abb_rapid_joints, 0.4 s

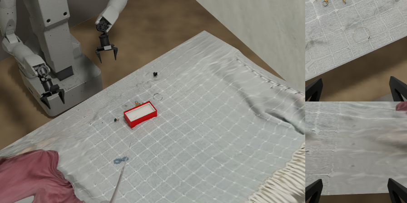R joints 5 -11 -1 104 0 -48 1, 596 -301 121, 77 -10 -63, 2 -99 17, 89. L joints 34 50 -59 -116 97 44 -53, 527 117 191, 49 -19 -85, -36 -93 1, 89. Torso joints -476. Base. Camera 2094 -755 1817, -52 41 -75, 62 79 0
T_ROB_R: MoveAbsJ [4.9,-10.5,-0.7,103.7,-0.1,-48.3,0.9], vmax, fine, tool0;
T_ROB_R: g_MoveTo 89.2;
T_ROB_L: MoveAbsJ [33.9,50.5,-59.1,-116.5,96.5,43.8,-53.0], vmax, fine, tool0;
T_ROB_L: g_MoveTo 89.3;
Set_torso [-476.0];
Set_base [0.0,0.0,0.0];

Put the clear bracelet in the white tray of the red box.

T_ROB_R: g_MoveTo 89.1;
T_ROB_L: g_MoveTo 89.2;
Set_base [19.5,-2.3,0.0];
